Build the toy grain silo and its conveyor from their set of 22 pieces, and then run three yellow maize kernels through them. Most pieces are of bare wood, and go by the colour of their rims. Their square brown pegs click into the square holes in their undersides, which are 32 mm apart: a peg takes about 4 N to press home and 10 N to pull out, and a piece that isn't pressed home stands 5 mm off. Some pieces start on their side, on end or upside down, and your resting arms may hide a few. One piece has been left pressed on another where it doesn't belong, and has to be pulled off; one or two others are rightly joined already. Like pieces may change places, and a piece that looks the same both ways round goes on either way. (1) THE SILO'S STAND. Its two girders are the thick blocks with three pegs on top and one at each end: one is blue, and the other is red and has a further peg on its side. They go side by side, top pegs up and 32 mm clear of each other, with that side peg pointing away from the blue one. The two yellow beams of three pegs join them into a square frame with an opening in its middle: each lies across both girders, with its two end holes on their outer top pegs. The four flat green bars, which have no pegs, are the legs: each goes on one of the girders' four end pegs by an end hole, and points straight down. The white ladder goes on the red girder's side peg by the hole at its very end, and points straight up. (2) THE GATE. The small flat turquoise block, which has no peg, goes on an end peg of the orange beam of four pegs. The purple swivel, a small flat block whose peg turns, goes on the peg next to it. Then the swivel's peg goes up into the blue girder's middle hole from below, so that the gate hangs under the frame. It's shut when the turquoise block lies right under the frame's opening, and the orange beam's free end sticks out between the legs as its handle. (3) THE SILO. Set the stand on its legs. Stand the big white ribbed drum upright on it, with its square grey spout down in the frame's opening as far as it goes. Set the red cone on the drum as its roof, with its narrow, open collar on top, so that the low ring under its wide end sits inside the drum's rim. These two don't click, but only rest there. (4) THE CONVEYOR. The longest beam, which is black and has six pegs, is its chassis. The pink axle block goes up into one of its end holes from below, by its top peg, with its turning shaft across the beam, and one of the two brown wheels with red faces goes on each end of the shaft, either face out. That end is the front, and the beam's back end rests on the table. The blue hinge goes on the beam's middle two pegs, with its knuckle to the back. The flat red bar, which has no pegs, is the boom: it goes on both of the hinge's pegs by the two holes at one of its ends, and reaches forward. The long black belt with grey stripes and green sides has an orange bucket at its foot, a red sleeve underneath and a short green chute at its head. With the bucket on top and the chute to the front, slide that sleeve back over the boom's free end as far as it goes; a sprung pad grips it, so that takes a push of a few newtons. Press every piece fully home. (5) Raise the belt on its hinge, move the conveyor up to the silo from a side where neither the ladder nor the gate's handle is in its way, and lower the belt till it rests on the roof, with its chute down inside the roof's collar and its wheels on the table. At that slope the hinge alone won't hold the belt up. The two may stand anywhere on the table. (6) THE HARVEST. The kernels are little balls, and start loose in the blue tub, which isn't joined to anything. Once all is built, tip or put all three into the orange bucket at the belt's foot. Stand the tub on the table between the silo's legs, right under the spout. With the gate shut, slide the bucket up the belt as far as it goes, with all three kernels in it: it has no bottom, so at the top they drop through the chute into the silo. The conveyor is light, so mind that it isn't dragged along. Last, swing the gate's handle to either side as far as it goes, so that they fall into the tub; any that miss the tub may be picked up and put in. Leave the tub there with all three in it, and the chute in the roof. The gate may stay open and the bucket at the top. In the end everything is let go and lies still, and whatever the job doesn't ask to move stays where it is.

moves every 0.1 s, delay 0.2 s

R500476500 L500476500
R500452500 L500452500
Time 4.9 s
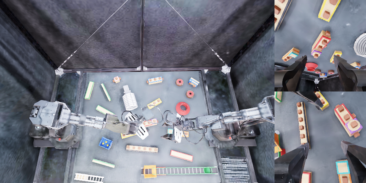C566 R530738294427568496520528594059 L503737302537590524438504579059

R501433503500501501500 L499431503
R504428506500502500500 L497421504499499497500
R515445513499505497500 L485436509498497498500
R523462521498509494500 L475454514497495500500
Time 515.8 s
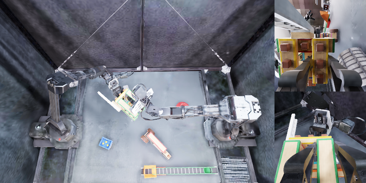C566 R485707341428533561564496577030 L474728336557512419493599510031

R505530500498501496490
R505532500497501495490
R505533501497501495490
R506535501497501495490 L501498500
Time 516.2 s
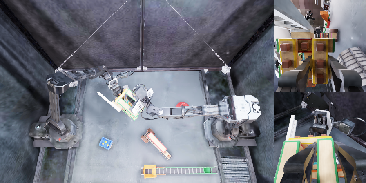C566 R485707341428531562564497577030 L474728336557512419493599510031

R506538500497500495490 L501498500
R506540500497500494490 L501497499
R500500500500500500490 L502497500
L502497499
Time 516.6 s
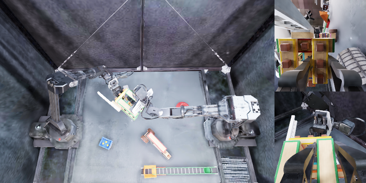C566 R484708341427530562564497577030 L474729337557513419492599511031

R501504500 L502497498
R501506500 L502498499
R501506500 L502498499
R501507500 L502498500
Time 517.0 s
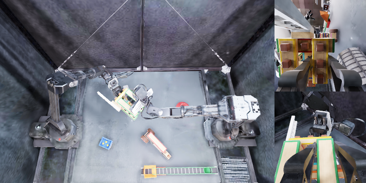C566 R484707342427529562564497577030 L474728337557512419493599510031

R501507500499500499514 L502498499
R501507500499500500508 L502498499
R503508500499500499506 L502498499
R504511497 L499500502
R512508488 L497501505
R520503481 L497501505
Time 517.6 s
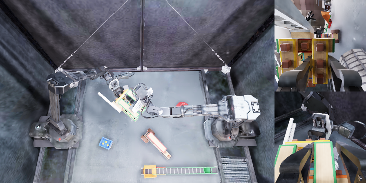C566 R484707343427529562564497577038 L475728335556511418494599509031

R526497476 L497501505
R527493474 L498501504
R526491474 L499501502
R524490474
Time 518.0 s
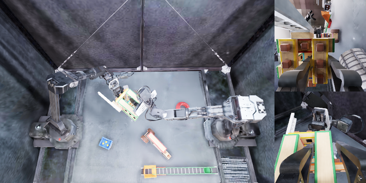C566 R490707338427530562564498577038 L475728336557511419494599509031

R531497482495501497500
R538503491491503494500
R542509498488504492500
R543510500487505492500
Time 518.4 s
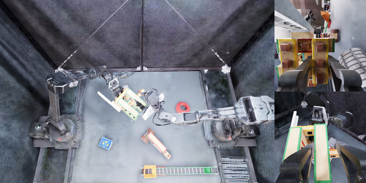C566 R499702333429532562565499576038 L474728336557512419494599510031

R545512503487506491500
R544512503487505491500
R544513502486505491500
R544513501486505492500
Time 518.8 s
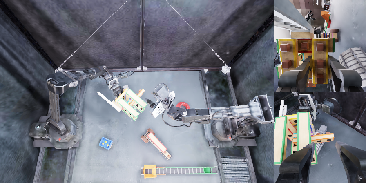C566 R513702334436546561569502572038 L474728336557512419494599510031

R543513501486506492500
R542514501486505491500
R543514500486505491500
R542514500486505491500
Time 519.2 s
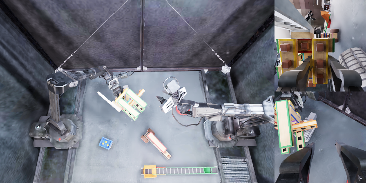C566 R528703336444560557574505567038 L474728336557512419494599510031

R540514500487505491500 L500484500
R539515500487505491500 L500470499
R539515500487505491500 L500458500
R528513499490503493500 L500464499
